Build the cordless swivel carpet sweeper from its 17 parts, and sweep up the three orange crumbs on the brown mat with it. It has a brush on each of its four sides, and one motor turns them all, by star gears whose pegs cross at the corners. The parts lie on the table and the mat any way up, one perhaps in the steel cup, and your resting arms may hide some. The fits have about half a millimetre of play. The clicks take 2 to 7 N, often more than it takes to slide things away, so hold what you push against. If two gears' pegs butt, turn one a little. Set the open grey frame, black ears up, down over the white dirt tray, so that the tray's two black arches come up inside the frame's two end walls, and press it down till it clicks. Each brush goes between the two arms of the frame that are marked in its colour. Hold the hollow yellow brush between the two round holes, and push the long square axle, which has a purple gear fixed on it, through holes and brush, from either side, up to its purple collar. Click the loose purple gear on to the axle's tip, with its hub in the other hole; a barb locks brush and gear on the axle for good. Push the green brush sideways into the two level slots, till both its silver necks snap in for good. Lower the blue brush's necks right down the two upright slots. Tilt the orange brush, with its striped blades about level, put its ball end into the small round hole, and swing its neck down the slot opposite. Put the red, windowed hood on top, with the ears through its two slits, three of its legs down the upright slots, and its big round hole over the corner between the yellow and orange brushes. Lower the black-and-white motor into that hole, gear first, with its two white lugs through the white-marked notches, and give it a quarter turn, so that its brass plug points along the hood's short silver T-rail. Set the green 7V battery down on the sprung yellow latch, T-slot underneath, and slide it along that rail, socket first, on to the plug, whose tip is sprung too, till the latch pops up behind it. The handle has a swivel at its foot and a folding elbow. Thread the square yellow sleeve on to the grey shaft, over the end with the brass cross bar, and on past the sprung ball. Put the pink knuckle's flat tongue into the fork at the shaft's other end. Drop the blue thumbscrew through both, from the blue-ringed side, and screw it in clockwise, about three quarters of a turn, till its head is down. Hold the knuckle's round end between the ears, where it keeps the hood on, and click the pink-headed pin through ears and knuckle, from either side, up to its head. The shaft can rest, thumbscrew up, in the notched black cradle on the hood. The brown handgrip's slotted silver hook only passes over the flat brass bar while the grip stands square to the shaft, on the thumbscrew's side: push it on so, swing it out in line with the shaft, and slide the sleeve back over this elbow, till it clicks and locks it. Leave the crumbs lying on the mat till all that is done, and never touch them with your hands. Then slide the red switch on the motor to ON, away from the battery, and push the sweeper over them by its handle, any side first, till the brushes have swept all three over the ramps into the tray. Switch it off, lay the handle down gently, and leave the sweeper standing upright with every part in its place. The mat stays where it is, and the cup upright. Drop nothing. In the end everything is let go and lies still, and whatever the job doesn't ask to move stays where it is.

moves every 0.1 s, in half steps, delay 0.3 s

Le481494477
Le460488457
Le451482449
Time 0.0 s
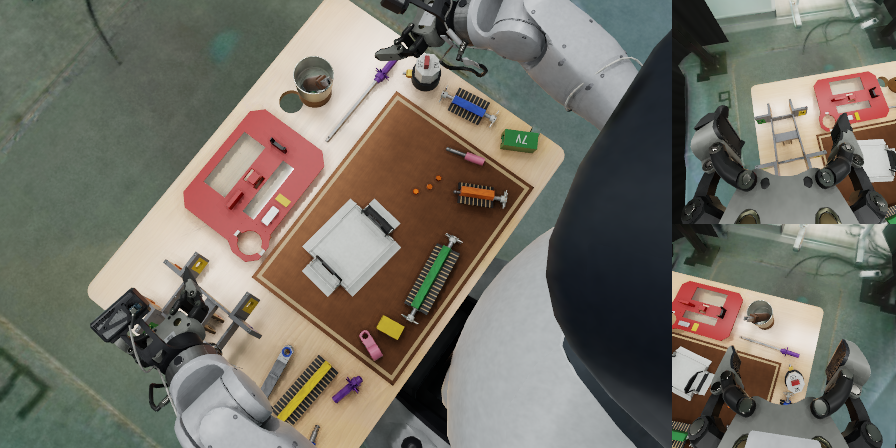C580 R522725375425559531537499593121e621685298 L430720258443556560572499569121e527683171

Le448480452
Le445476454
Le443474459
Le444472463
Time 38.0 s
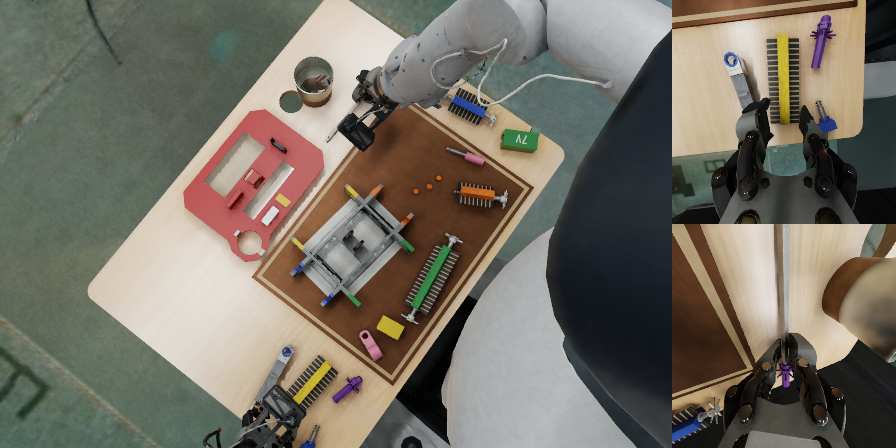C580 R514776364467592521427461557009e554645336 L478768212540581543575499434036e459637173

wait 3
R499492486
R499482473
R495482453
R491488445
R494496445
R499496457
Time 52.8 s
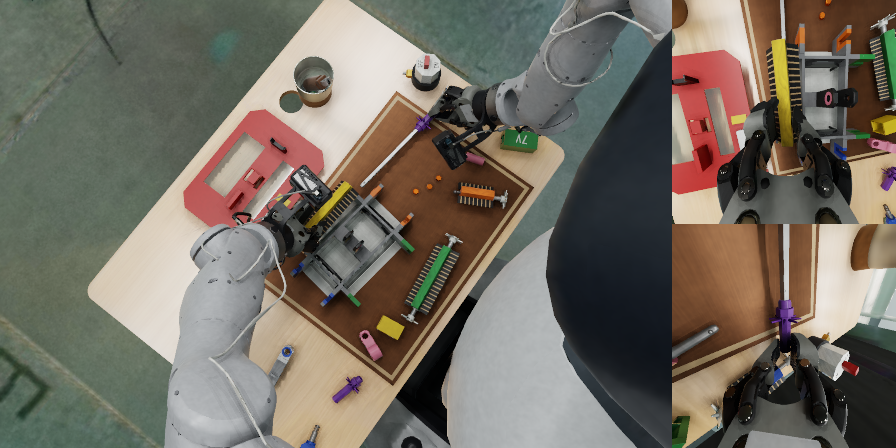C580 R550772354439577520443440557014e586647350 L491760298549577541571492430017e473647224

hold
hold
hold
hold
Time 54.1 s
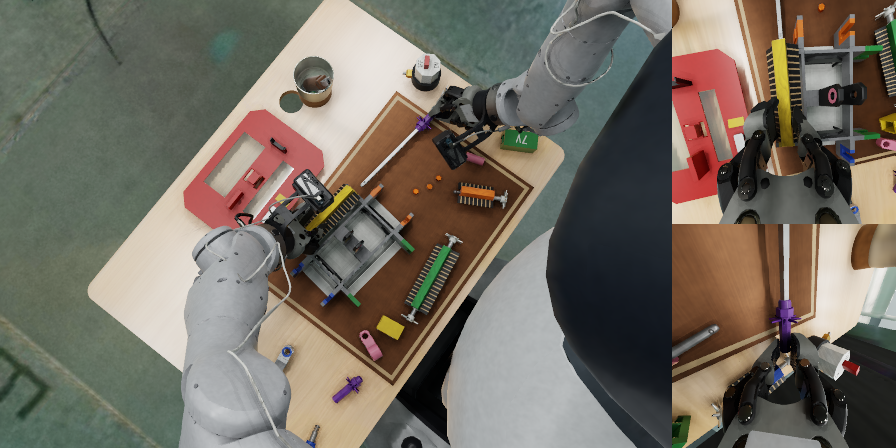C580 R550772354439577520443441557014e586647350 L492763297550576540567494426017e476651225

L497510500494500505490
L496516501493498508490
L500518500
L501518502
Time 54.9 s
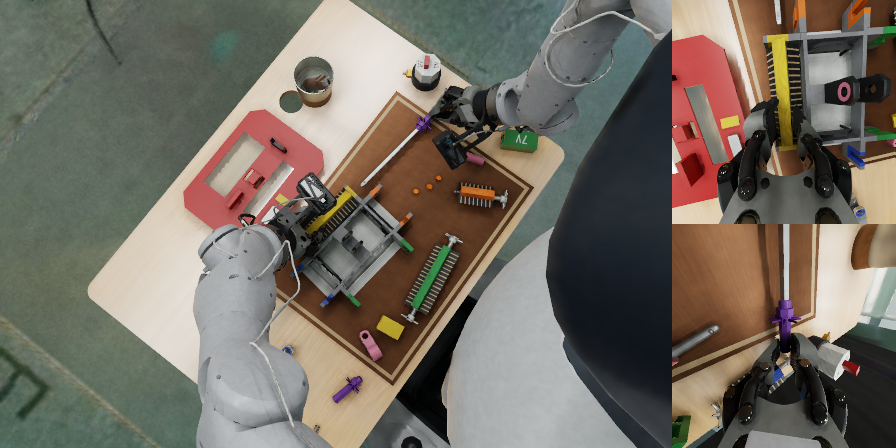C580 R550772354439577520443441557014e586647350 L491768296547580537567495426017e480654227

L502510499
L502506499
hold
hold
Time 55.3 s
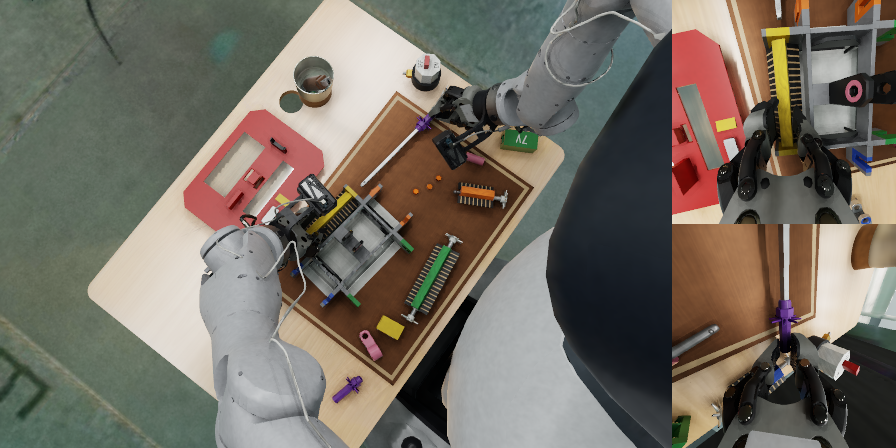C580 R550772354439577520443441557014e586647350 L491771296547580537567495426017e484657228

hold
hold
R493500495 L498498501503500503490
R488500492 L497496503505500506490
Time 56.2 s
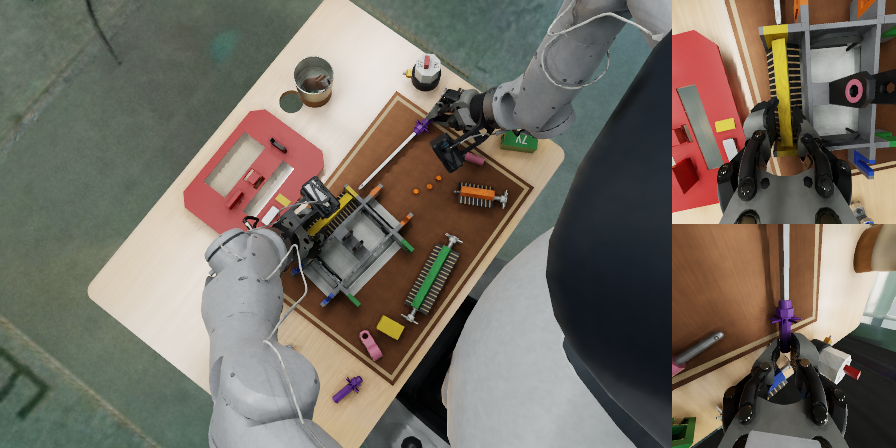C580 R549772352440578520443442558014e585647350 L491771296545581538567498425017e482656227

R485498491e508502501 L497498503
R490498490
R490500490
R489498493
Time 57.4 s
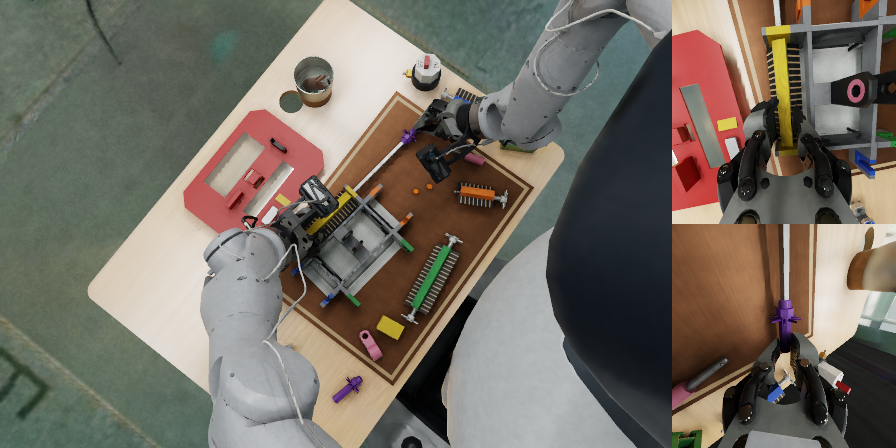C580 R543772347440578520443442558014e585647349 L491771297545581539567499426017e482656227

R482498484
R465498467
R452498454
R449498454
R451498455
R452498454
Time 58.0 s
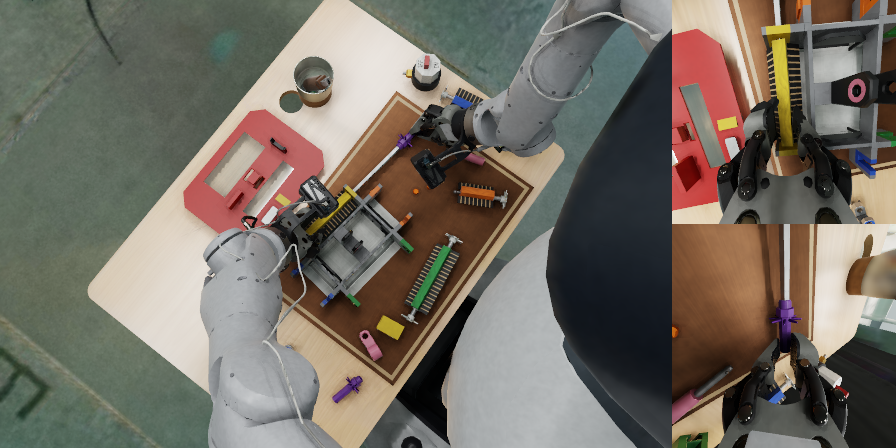C580 R539772344441578520443442558014e582648348 L491771296545581539567499426017e482656227

R454498453e481514487
R454498453e484514487
R470498470
R473500473
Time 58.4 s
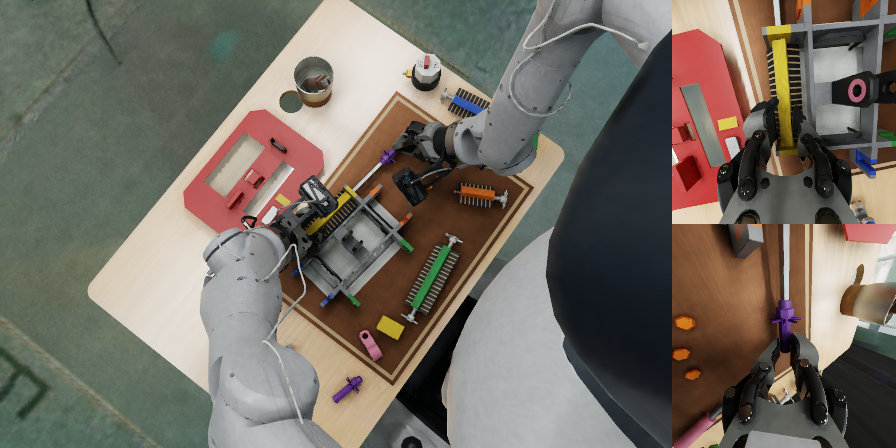C580 R532772337441578521443442558014e576649346 L490771297545581539567499426017e482656227

R474500475
R472498471
R479498481
R483500485e506510498
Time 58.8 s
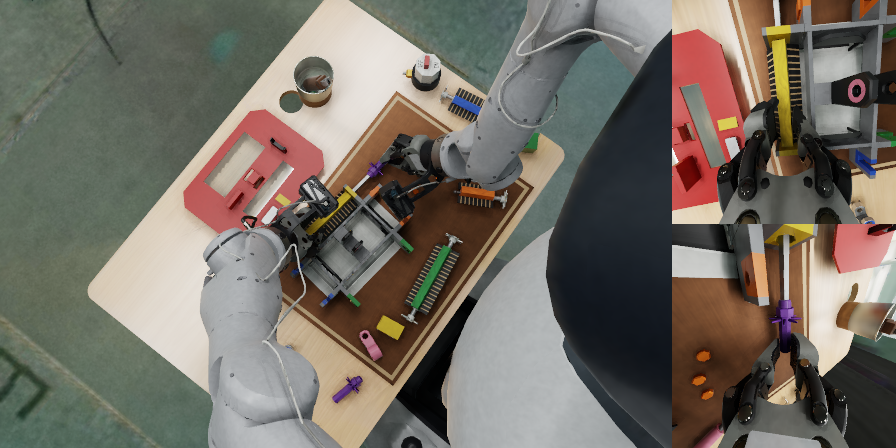C580 R526772331441578520443441558014e574651344 L491771296545581539567499426017e482656227

R484500487e509512498
R487500487
R490500490
R487498490
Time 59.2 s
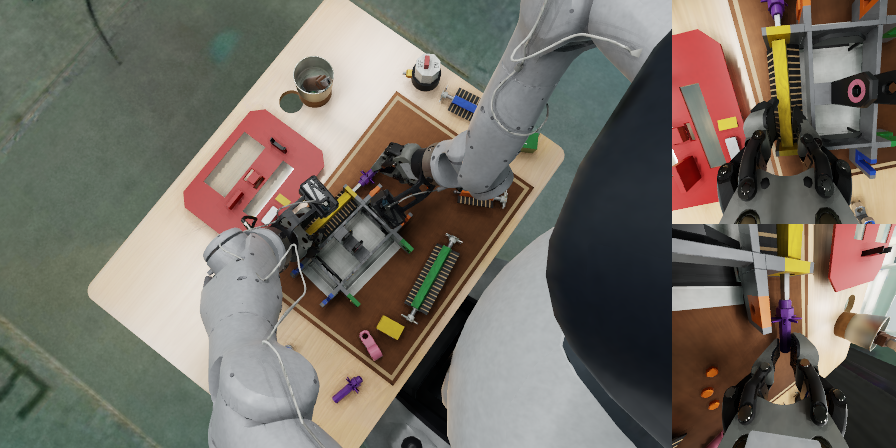C580 R522772326440578520443441557014e572653343 L491771296545581539567499426017e482656227

R487498490
R487500490
R492500493e507508499
R496500498e510506500
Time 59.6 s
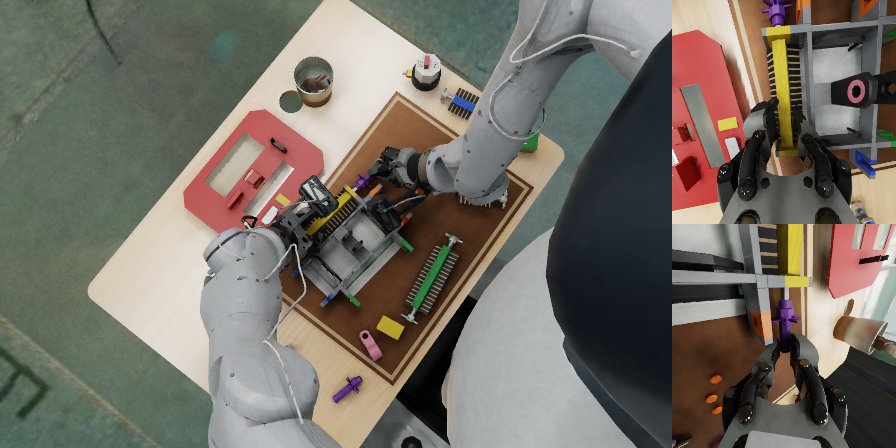C580 R520772324440578520443442558014e572654342 L491771297545581539567499426017e482656227

hold
hold
hold
L500500500500500500514
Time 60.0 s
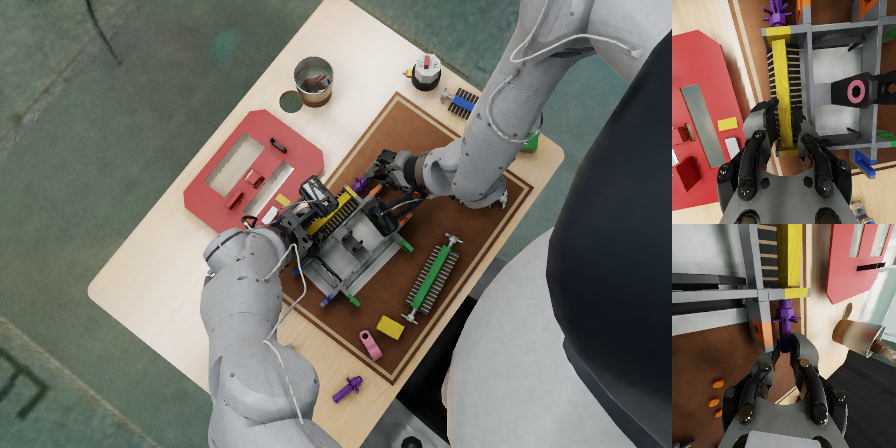C580 R518772323440578520443441558014e573654342 L491771297545581539567499426017e482656227

L500500500500500500514
L500500500500500500512
hold
hold
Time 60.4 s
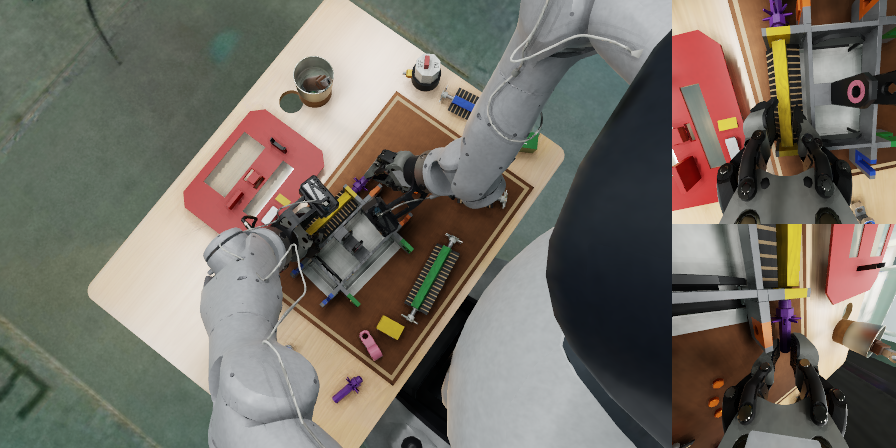C580 R518772323440578520443441558014e573654342 L491771297545581539567499426023e482656227

hold
hold
hold
hold
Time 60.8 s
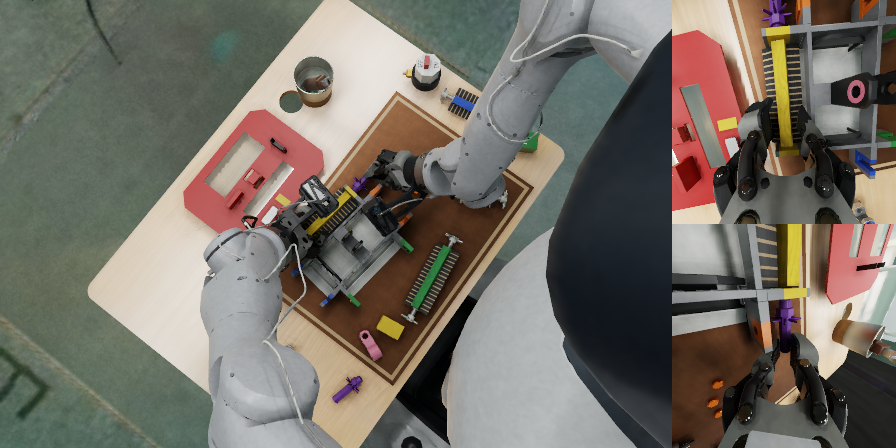C580 R518772323440578520443441558014e573654342 L491771297545581539567499426030e481656227

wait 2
R502500499491500489490 L491476489
R502500499480500478490 L484450477
R497496503475502476490 L474442467
R498496504478502476490 L478448464501500502500
R498496504480500478490 L491470445502498506500
R498496504479500481490 L499488432502498509500
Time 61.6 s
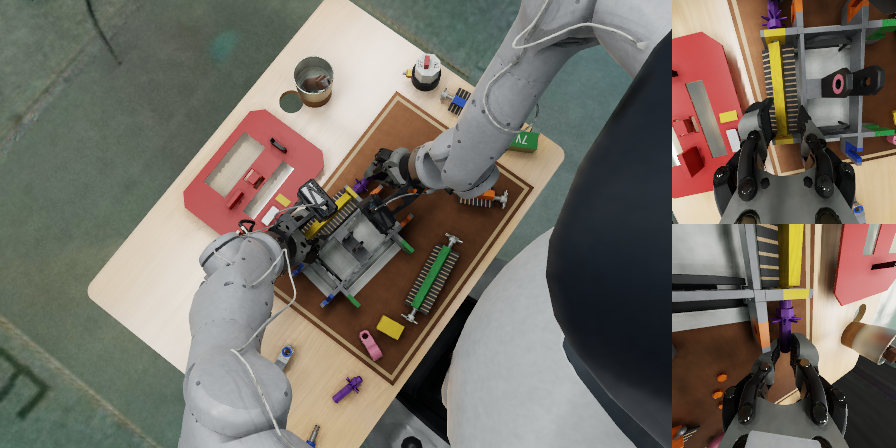C580 R519772322447584514438451561014e573652343 L490767294545581539567498426030e476651225

R497498505486500486490 L505498434499500506500
R495498507488500489490 L506502438501500507500
R495498504486500486490 L507506432503498510500
R495498504485502484490 L511510422502498509500
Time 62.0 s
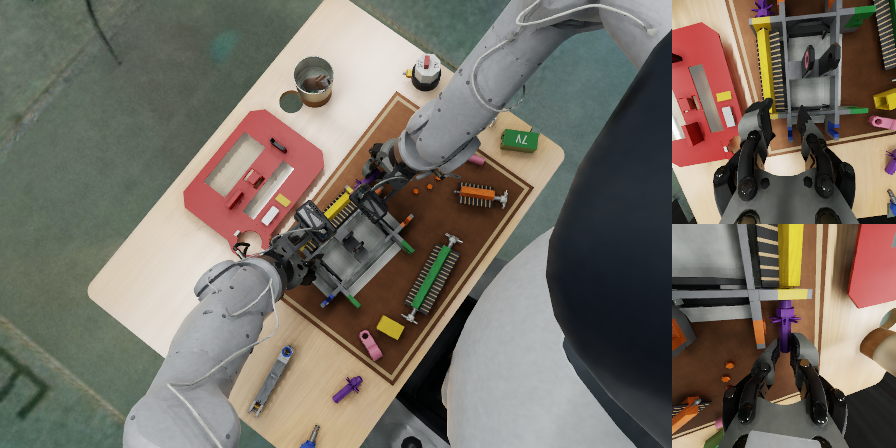C580 R519772322462593499432473568014e573647346 L489760284542581541568502426030e465640218

R495498504492502491490 L507508448
R494498502494500492490 L505506452499498506500
R496498498487500487490 L506508441502498509500
R496498501486500486490 L513512420499500508500
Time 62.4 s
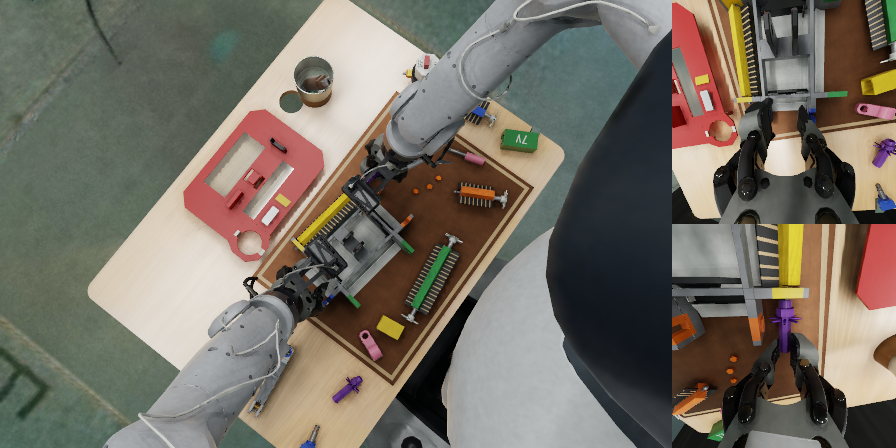C580 R519772323473596489430489570014e571645346 L491761270536583543568508427030e461637210

R494498502492500493490 L505508449
R491498502 L507508451499498506500
R495498497 L506508441503498510500
R493498495497500500490 L516514418501498507500
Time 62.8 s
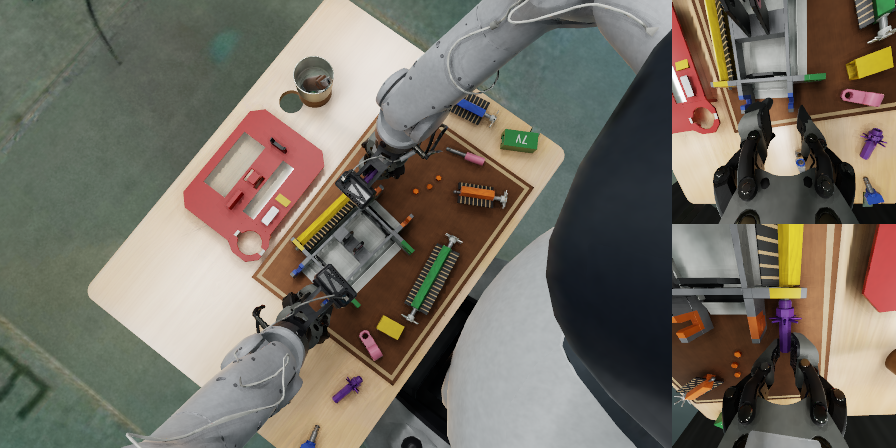C580 R519772323482596481429501570014e569645345 L493763259532584544568512428030e459636205

R496498495 L511510447
R493500495 L510510448499498506500
R494500492 L508508440503498510500
R494500492 L517514416499498508500
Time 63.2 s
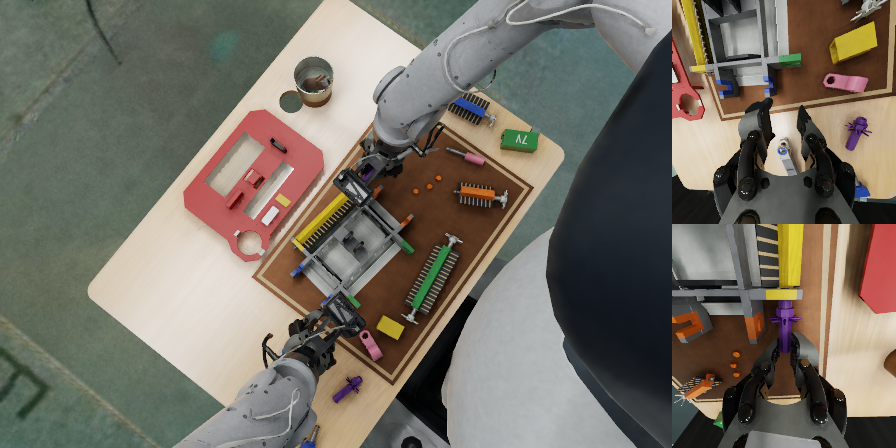C580 R518772323482596480429501570014e569645345 L494764250527584547568518429030e458636201

R495500494 L510510446
R495500494 L510508448500500503500
R494498492 L508508440503498507500
R494498492 L515512423499498508500
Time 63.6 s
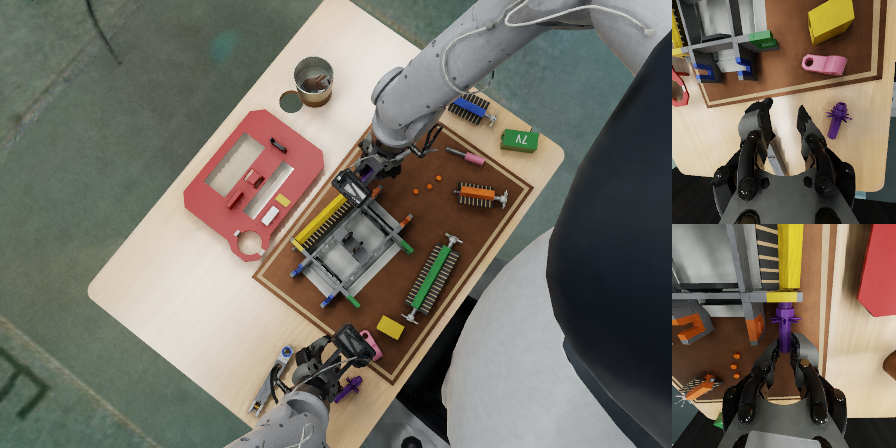C580 R517772322482596480429502570014e568646344 L497766237521585548568522430030e458638196

R495500494 L513510446
R496500495 L507508458500500503500
R497500497 L503506462502498506500
R497500497 L507506458
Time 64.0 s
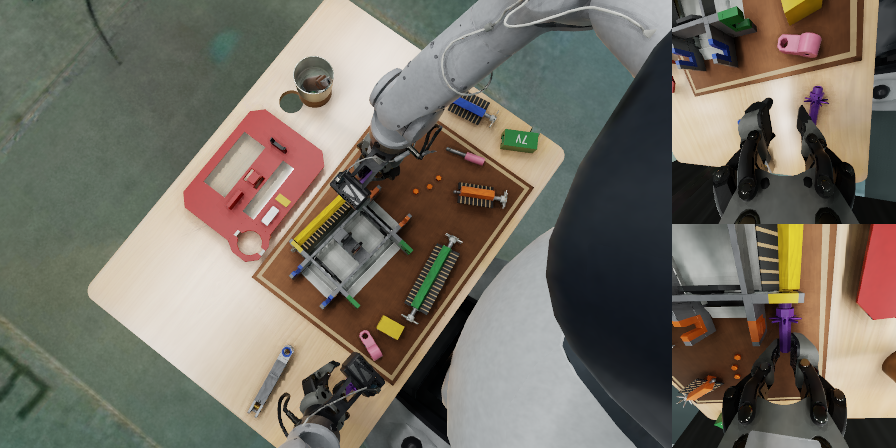C580 R517772322482596480429502570014e568646344 L499767227517585549567527431030e459641193

R497500497 L508506465500500503500
R497500497 L504504473
L501504476500500503500
L499504480e502504477
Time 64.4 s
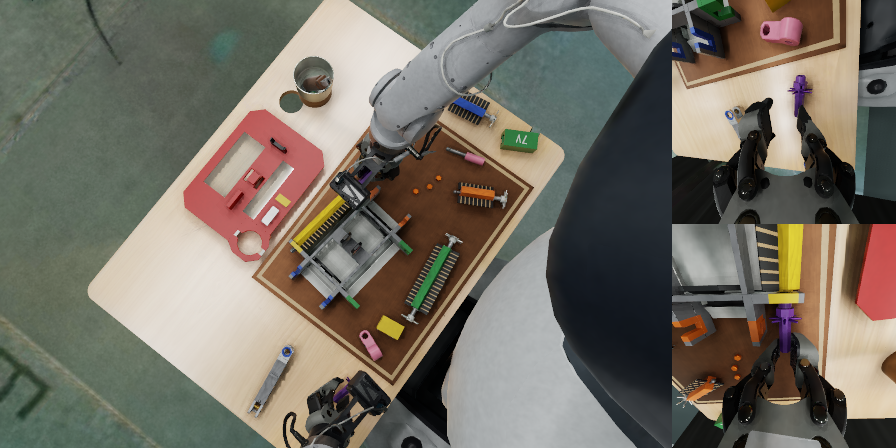C580 R517772322482596480429502570014e568646344 L500768220514585550567529432030e459643190

L499504480500498503500e501504473
L497504484
L500502484
L500502490
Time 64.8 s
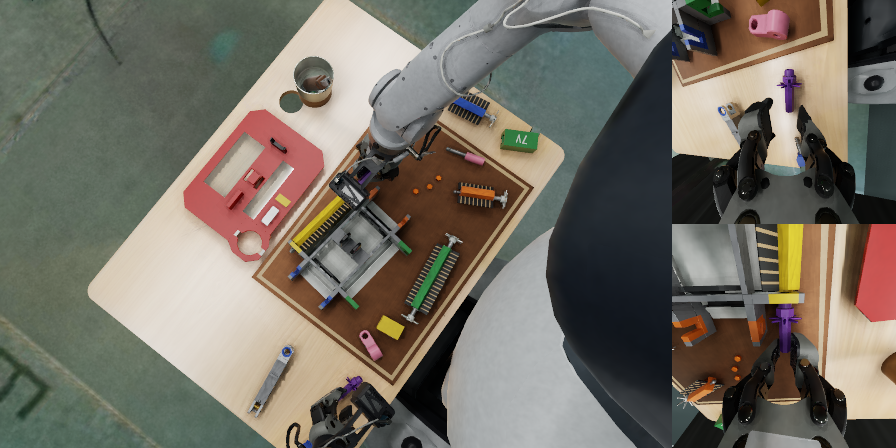C580 R516772321482596480429502570014e568646344 L501769216513585551566531432030e460644188

L499502493
L497500497e500500487
Le500500487
L496500498
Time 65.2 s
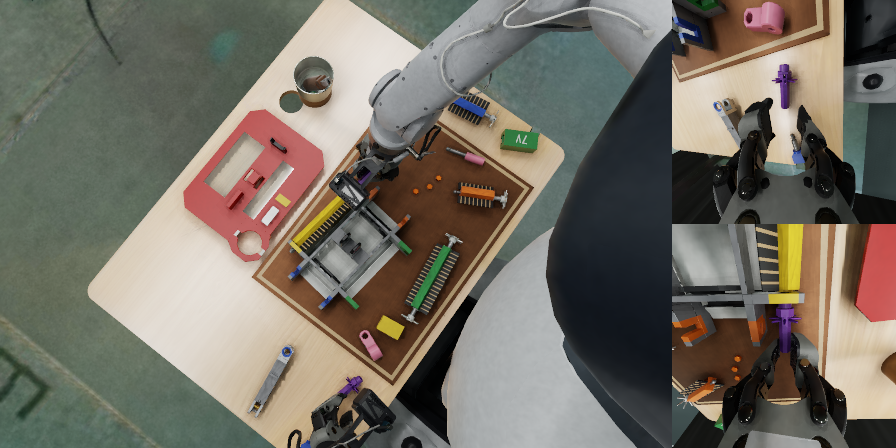C580 R516772321482596480429502570014e568646344 L501769214512585551567531432030e460645186

hold
hold
hold
hold
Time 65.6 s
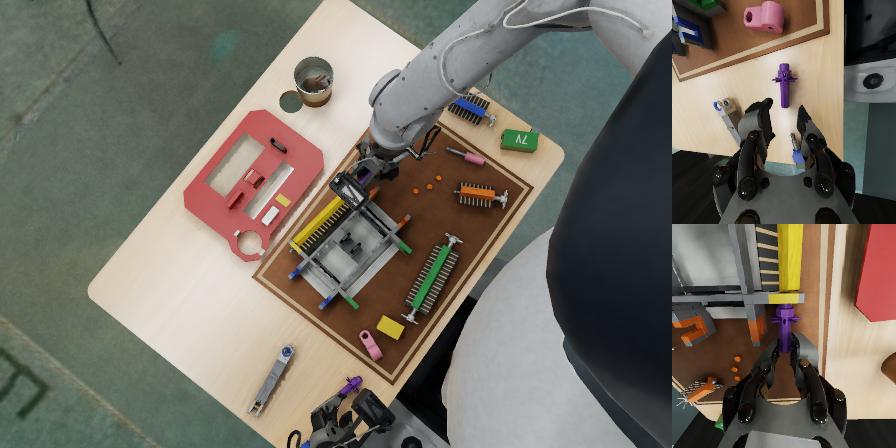C580 R516772321482596480429502570014e568646344 L501769214512585551567531432030e460644184

hold
L502514509501500502500
L503524516
L504524517
L502516512
L502514509
L502512509e508512491
L503512510e507512489
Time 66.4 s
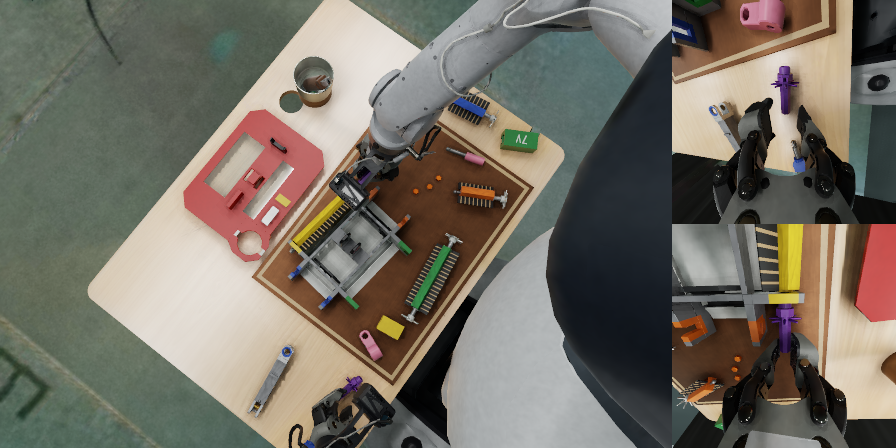C580 R516772321482596480429502570014e568646344 L501773216511585551567532432030e462648185

L499512508
L499514508
L502512509
L503506507500500500470
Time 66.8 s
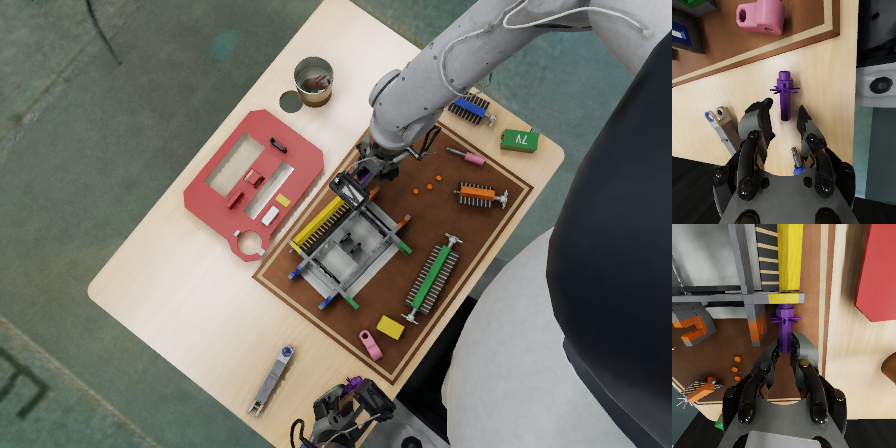C580 R516772321482596480429502570014e568646344 L501775217511585551566532432030e463650185

L503502503500498500470
L500500503501498502483
L500500500500500500488
L500500500500500500488
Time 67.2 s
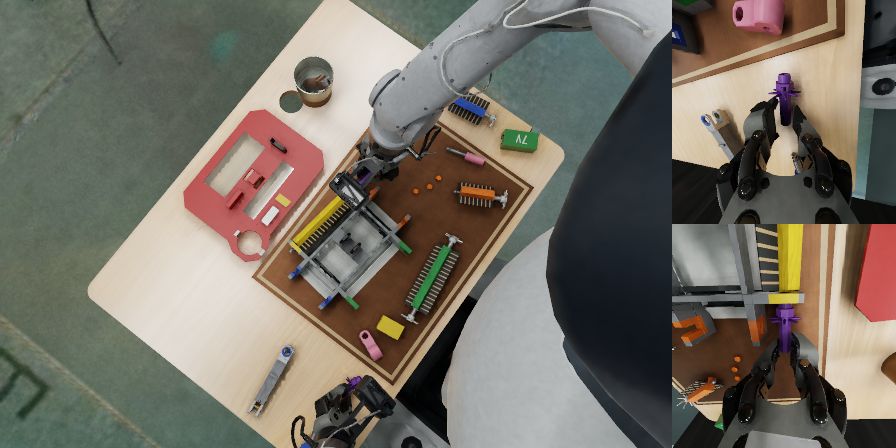C580 R516772321482596480429502570014e568646344 L502777218511585551567532433015e464651185

L498500501500500500488
hold
hold
hold
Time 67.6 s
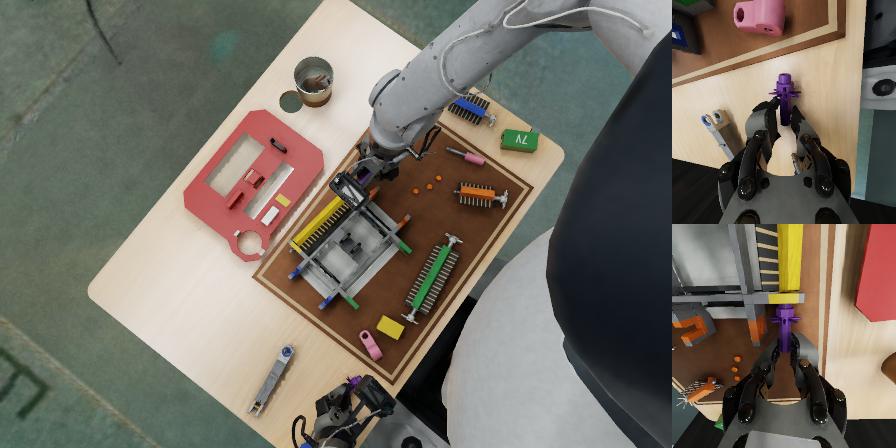C580 R516772321482596480429502570014e568646344 L502777218511585551567532433013e464651185

hold
L495474507
L490448513497500500490
L475454536493500498490
L462470554490498498490
L463480553493498501490
L467484555493500501490
L466490556489500499490
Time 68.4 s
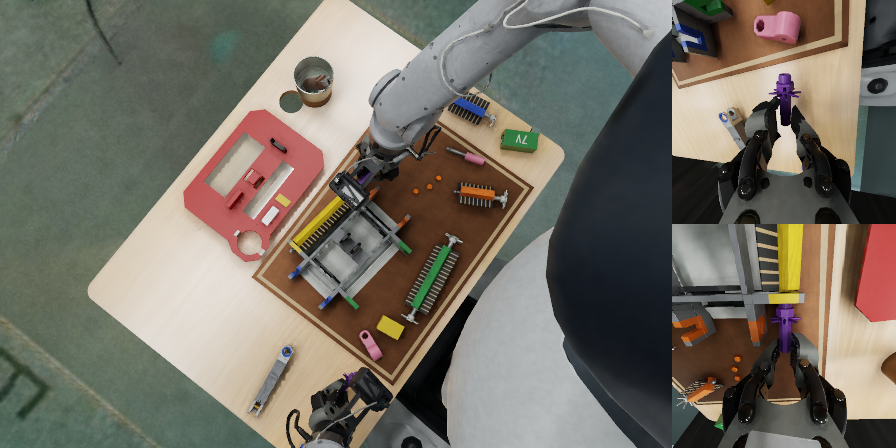C580 R516772321482596480429502570014e568646344 L499770222512587547568527432013e460644187

L456486572490498498490
L469490548
L468490546496498501490
L467494548489498499490
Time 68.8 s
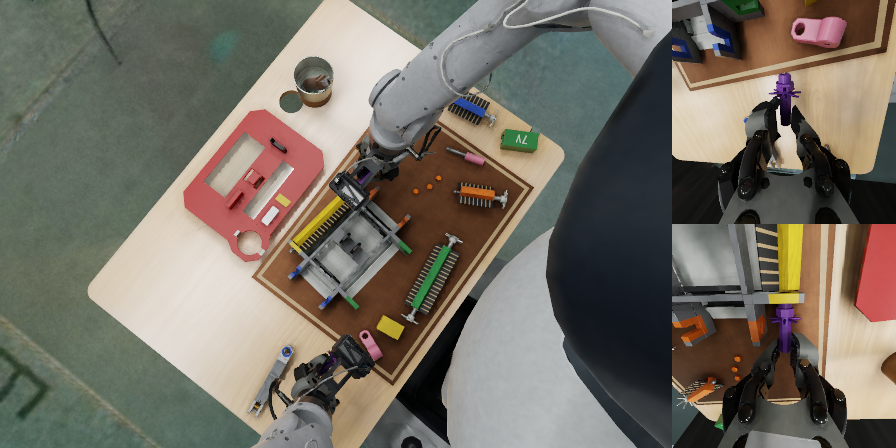C580 R516772321482596480429502570014e568646344 L493768231513590541568522430013e458639192

L453486572490498500490
L471490547e501484536
L471492547496500501490e503486536
L467494548487500497490
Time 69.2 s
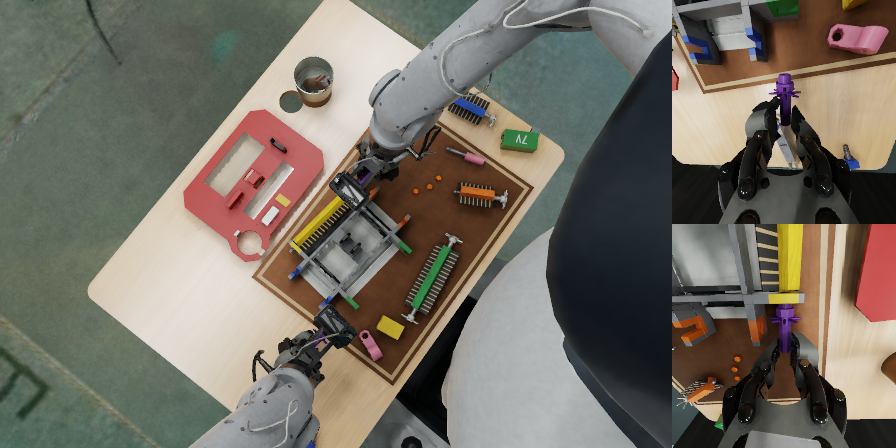C580 R516772321482596480429502570014e568646344 L486767242514593533570514430013e457635198

L452488567489498499490
L468490546
L471492544496500501490
L468494549489500499490
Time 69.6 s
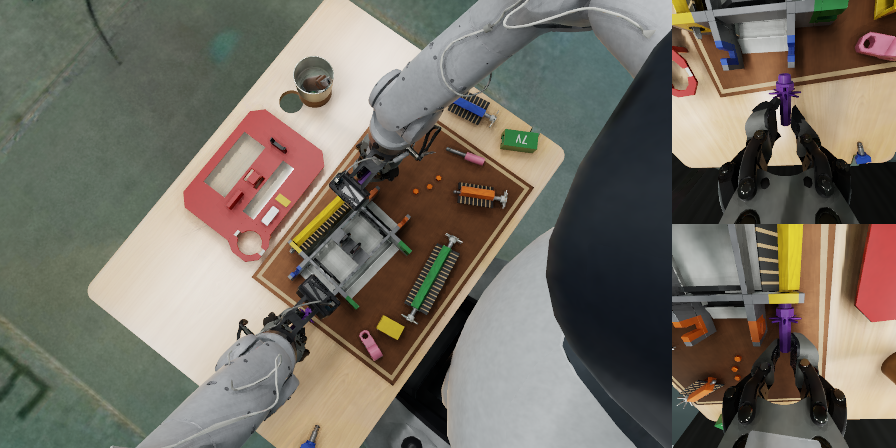C580 R516772321482596480429502570014e568646344 L480765251516595526571508430013e458633205

L454488571490498500490
L470492545
L473500543496498501490
L474506541489500499490
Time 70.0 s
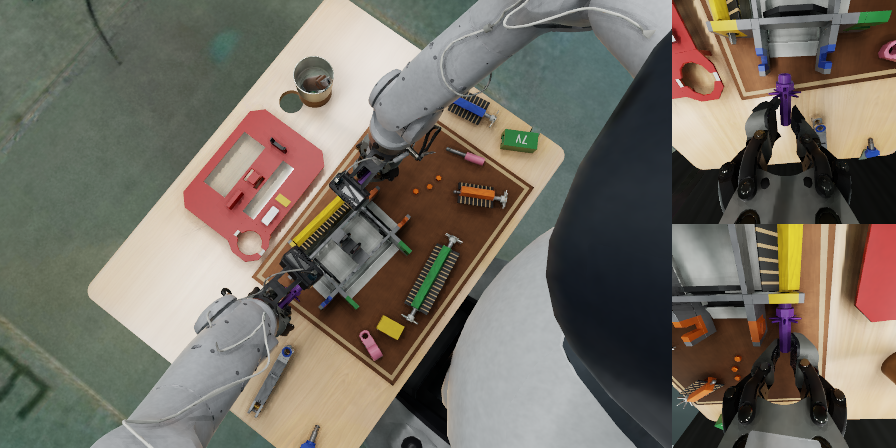C580 R516772321482596480429502570014e568646344 L473764260517597520571502430013e460632211

L477504542
L489514524497500500490
L494526512
L499528511
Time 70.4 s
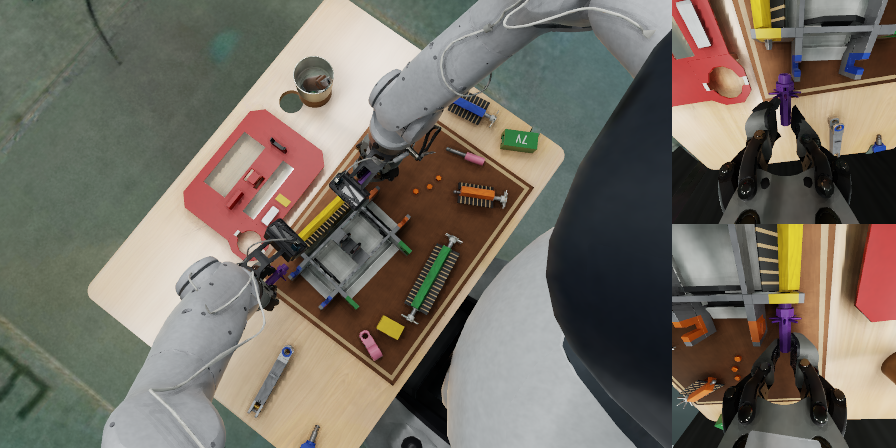C580 R516772321482596480429502570014e568646344 L468764269517598514572498430013e463634218

L504528505
L506522501
L507518502
L507514505
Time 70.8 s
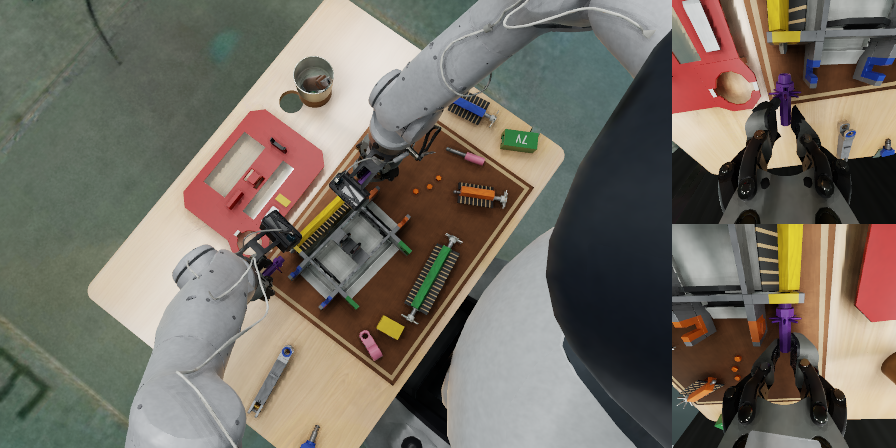C580 R516772321482596480429502570014e568646344 L466768272517598513572497431013e466639221

L508514507
L507514505
L508514504
L508510504
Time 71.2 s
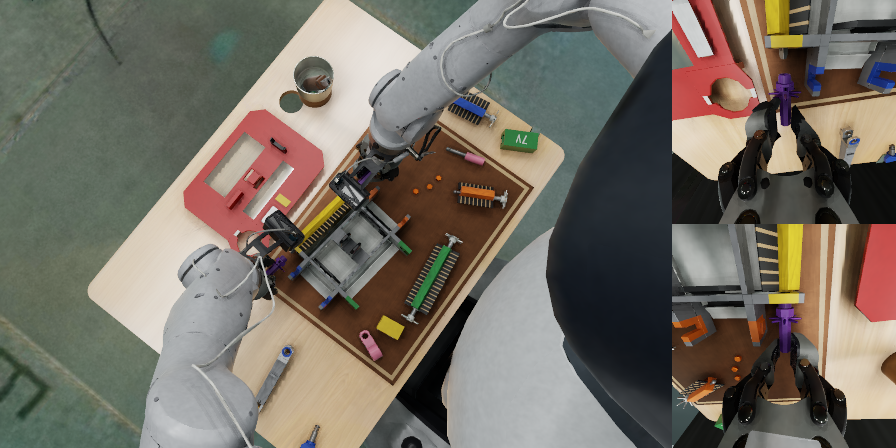C580 R516772321482596480429502570014e568646344 L467771272517598513572497431013e469643222

L505506503
hold
hold
hold
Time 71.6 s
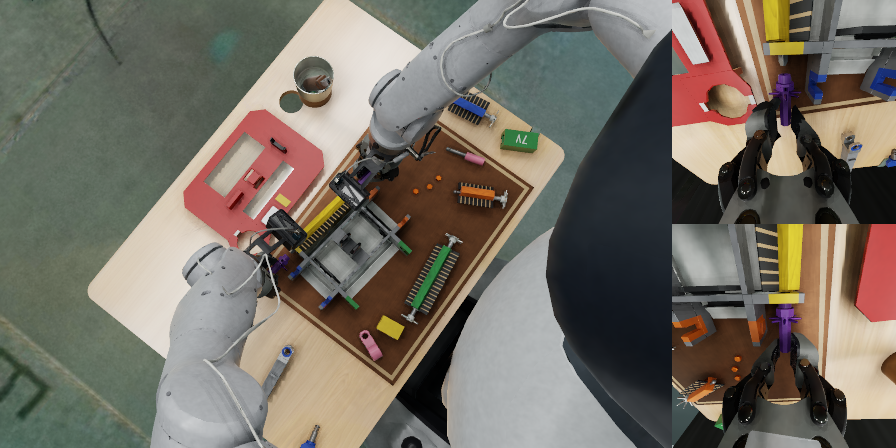C580 R516772321482596480429502570014e568646344 L468773273517598513572497431013e470645223

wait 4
L504500502
L508500504
L509500505
L509500508
L509500508
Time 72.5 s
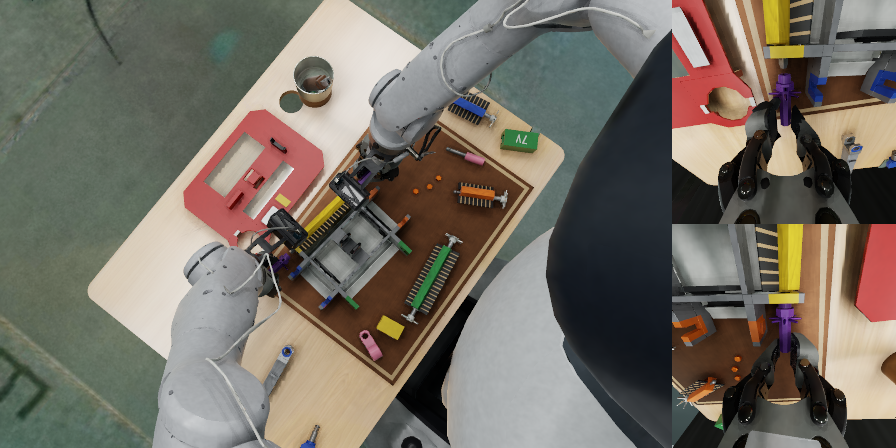C580 R516772321482596480429502570014e568646344 L468773274517598513572497430013e471645223

L509498508
L512498508
L512500508
L513500510
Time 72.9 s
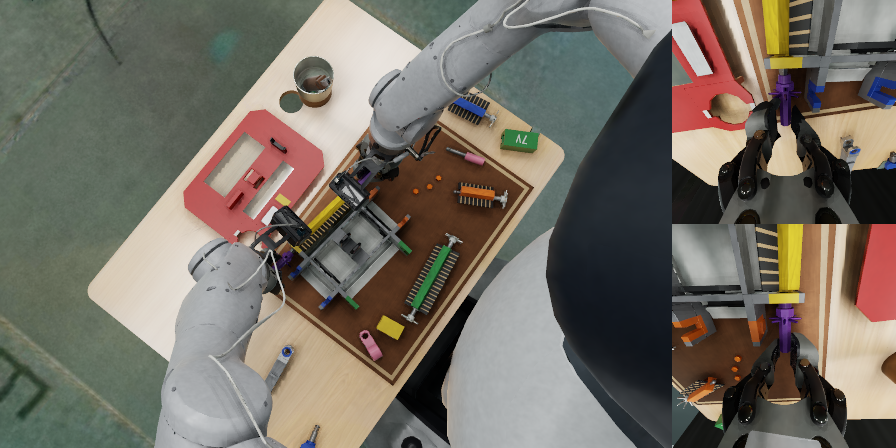C580 R516772321482596480429502570014e568646344 L470773275517598513572497430013e471645224

L513500510
L508500507
L505500503
hold
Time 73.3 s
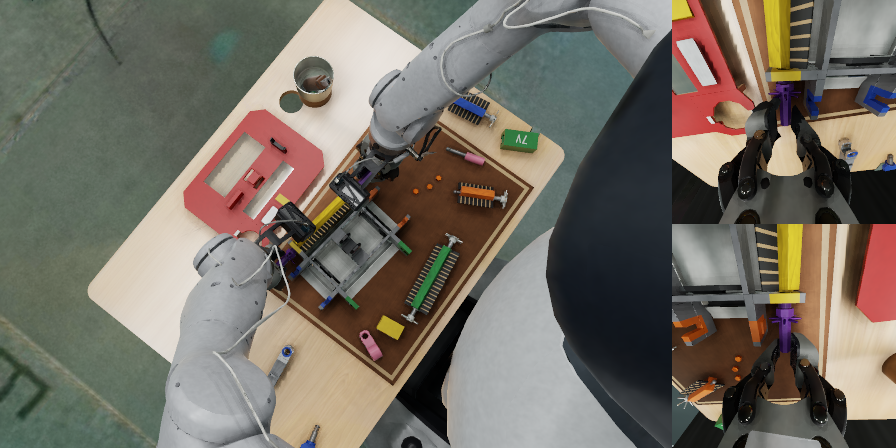C580 R516772321482596479429502570014e568646344 L472773277517598513572497430013e472645225

hold
R495498497 L504500502
R491498492 L508500504
R488496489 L511498507
R485496484497500503490 L513498507502500496490
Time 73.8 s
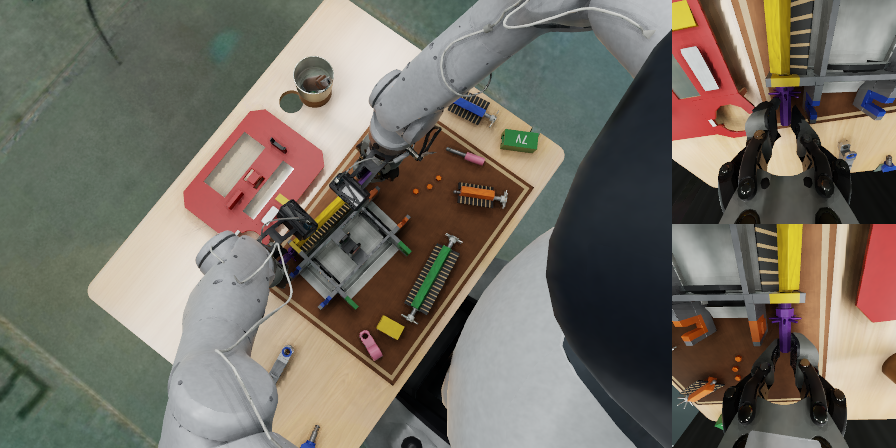C580 R516772321482596479429502570014e568646344 L472773278517598513572497430013e472646225

R482494481495498504490 L516498510
R478494476495498504490 L520496512
R481494477497500505490 L520496512
R482494478497500505490 L520494512
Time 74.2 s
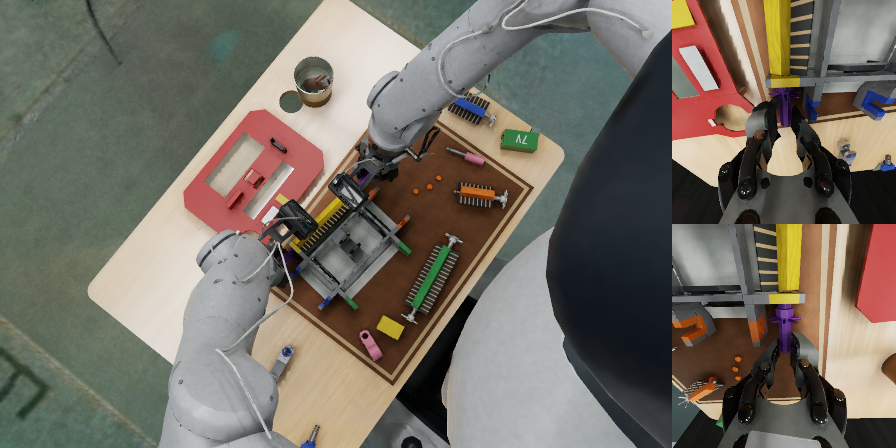C580 R516772321483597480429502570014e567646344 L472773277517598513572497431013e472646225

R485494479495500504490 L523494512503500495490
R485494479495498504490 L524496511503500495490
R485494479495498504490 L523500512503500495490
R485494479495500504490 L521502514503500495490
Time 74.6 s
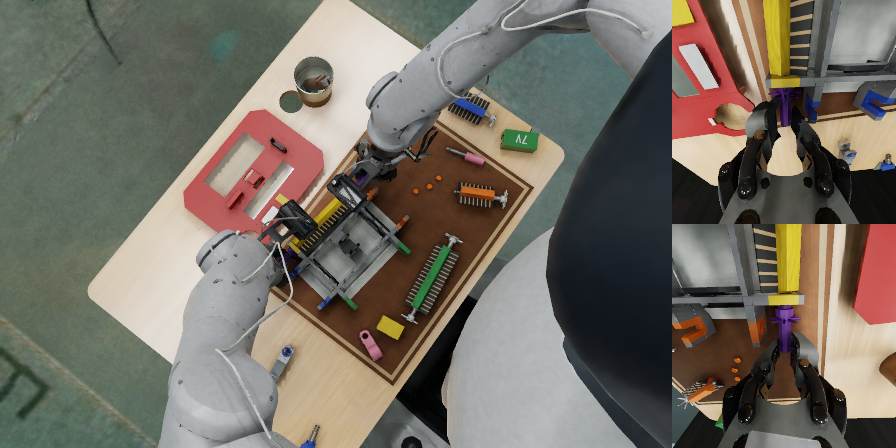C580 R515772321482596480429501571014e567646343 L472773277516598512572497431013e472645225

R486494480495500504490 L520500515503500495490
R486494480495500504490 L520496515
R486494480495498504490 L521494514
R486494480495498504490 L523494512
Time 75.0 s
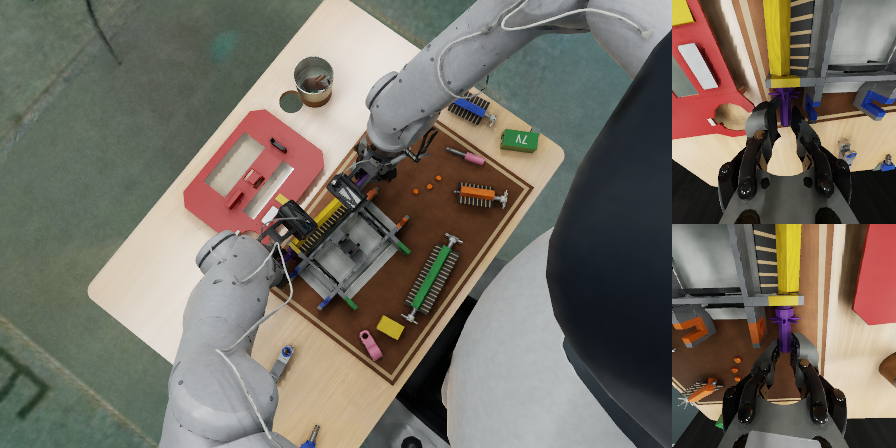C580 R515772321482596480429501570014e567646343 L472773277517598513572497431013e472646225

R490496485 L518496509
R494498489498500501490 L512498506500500497490
R496498488 L511498507
R500500497 L505500503
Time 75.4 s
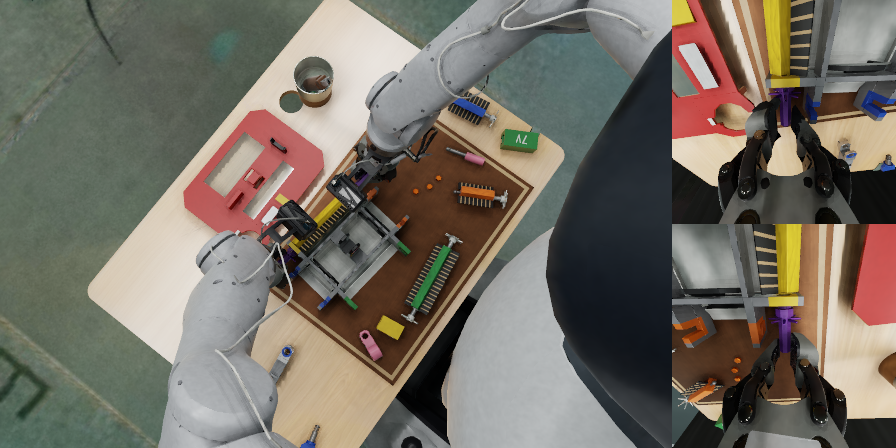C580 R515772321482596480429501570014e567646343 L472773277517598513572497431013e472646225

R504502502499500498490 L500500500500500500490
R504502502
R508504507502500499490 L495500497
R512506511503502497490 L491500492498500501490
